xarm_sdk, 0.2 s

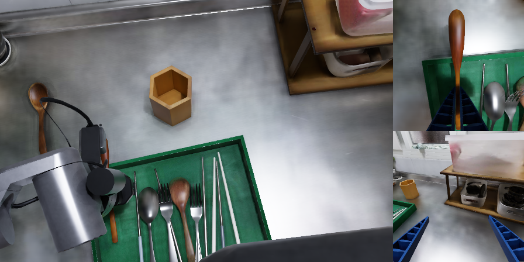R 246 -409 204, 90 37 -25, 38 -93 -1, 101. L 298 180 43, 22 1 -98, 4 -100 0, 6. Camera 140 28 841, 31 -4 -95, -12 -99 0
right.set_servo_cartesian([246.2, -409.2, 203.6, -178.8, -75.7, 21.0])
right.set_gripper_position(850)
left.set_servo_cartesian([297.9, 180.4, 43.0, 179.8, -12.6, 2.3])
left.set_gripper_position(49)

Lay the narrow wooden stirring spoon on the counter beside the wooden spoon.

left.set_servo_cartesian([298.0, 180.4, 59.0, 179.8, -12.9, 2.3])
left.set_gripper_position(0)
